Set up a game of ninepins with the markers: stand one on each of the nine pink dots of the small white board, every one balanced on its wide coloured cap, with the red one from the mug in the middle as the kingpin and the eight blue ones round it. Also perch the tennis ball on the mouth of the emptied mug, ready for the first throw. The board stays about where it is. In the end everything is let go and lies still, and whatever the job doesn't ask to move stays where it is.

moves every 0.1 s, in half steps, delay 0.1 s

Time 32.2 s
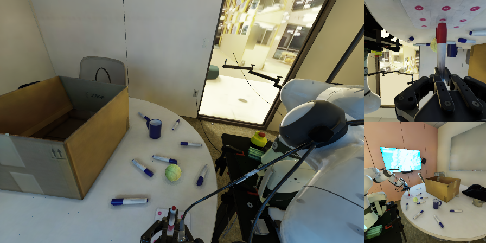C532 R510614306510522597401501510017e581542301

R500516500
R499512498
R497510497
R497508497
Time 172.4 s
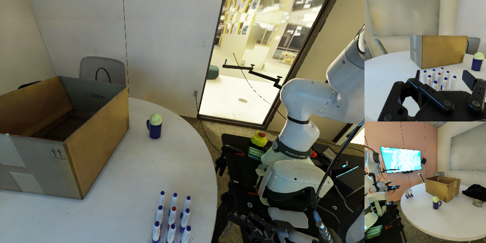C532 R533594287412498547547500588088e600488310

R496504501
R496504501
R496504501
R496504501
R497504500
R499504498
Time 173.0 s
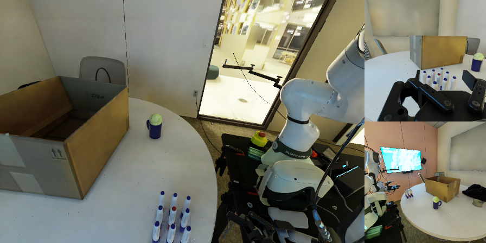C532 R533593287412498547547500588088e600488310

R499504498
R499504498
R499504498
R499504498
R499504498
R499504498
R499504498
R499504498
R499504498
R497504497
R497504497
R497502497
R497502497
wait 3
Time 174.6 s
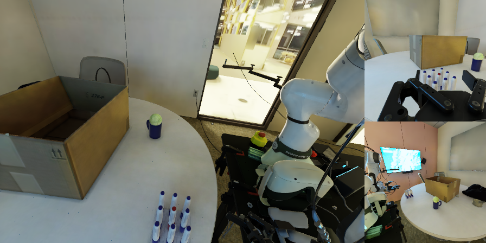C532 R533594287412498547547500588088e599489310

hold
hold
hold
hold
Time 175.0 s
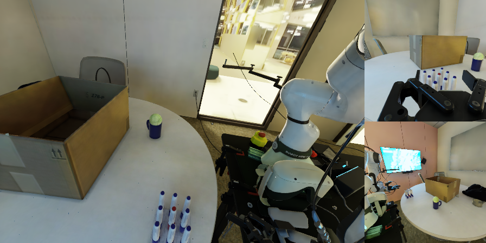C532 R533594287412498547547500588088e599489310

done
